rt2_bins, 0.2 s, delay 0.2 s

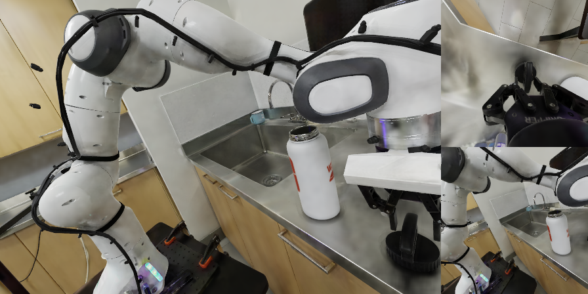R 283 -586 311, 1 -1 -100, 11 99 -1, 48. Camera -73 -581 641, 66 69 -29, 61 -72 -34

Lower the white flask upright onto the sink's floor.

0 129 131 172 128 128 129 38
